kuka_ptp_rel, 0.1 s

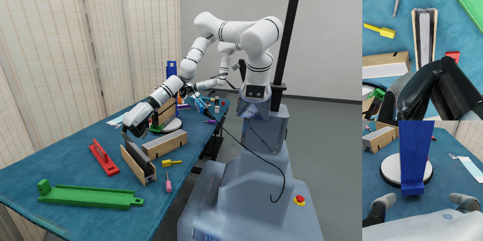R joints 50 -84 -14 -75 -50 68 38, 479 -235 117, 24 85 -46, 97 -20 14, 88, tips -5 73 142, -12 148 152, -15 87 76, -34 79 72, -51 80 66. L joints -122 -102 71 -109 -40 19 -39, 376 402 148, 21 -16 -97, 56 83 -2, 30, tips 2 92 124, 21 121 149, 21 87 84, 37 78 73, 54 80 67. Camera 1 906 486, 34 -85 -40, -93 -37 -1

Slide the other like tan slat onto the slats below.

R: GRIP(92.1)
L: PTP_REL {A1 0.03, A2 -1.41, A3 0.51, A4 0.64, A5 -1.42, A6 -0.95, A7 0.07}
L: GRIP(36.0)
